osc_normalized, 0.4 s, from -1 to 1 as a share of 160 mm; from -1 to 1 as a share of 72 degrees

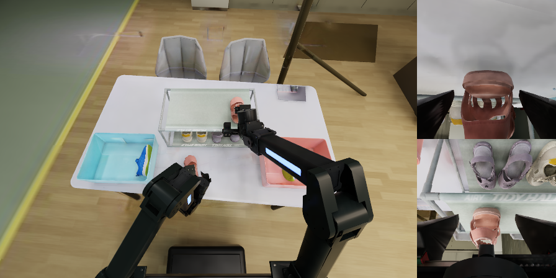R 522 -151 230, 65 -2 -76, 2 100 0, 82. L 373 75 23, 74 10 -67, -14 99 -1, 83. Camera 151 -1 859, 45 -1 -89, -2 -100 0

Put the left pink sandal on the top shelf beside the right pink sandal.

[0.002, -0.003, 0.002, 0.000, 0.000, 0.000, -0.99, 0.000, -0.001, 0.004, 0.000, 0.000, 0.000, -1.00]
